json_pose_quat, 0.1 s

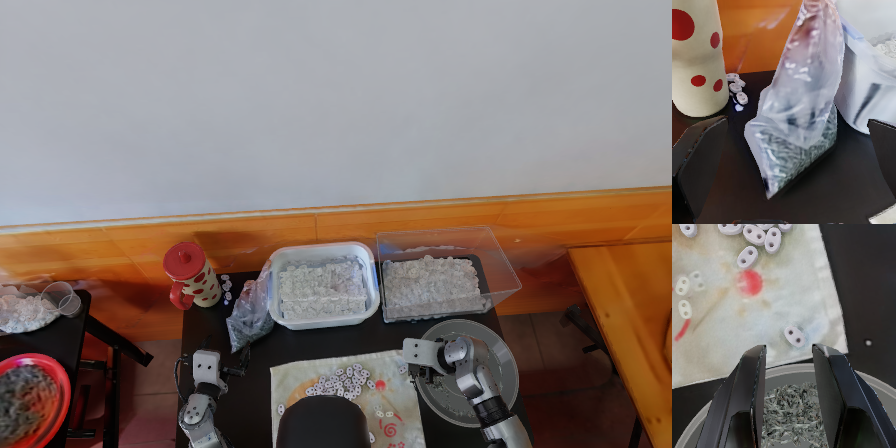R 235 -182 85, 5 49 -87, 99 -17 -3, 24. L 288 221 117, 93 -22 -30, -21 -98 5, 82. Camera 36 2 1076, 49 -2 -87, -3 -100 1
{"right": {"position": [0.235, -0.182, 0.085], "rotation": [0.177, -0.742, -0.620, -0.184], "gripper": 0.024}, "left": {"position": [0.288, 0.221, 0.117], "rotation": [0.083, 0.802, -0.070, 0.588], "gripper": 0.082}}

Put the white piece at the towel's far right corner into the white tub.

{"right": {"position": [0.236, -0.181, 0.072], "rotation": [0.121, -0.686, -0.712, -0.095], "gripper": 0.023}}
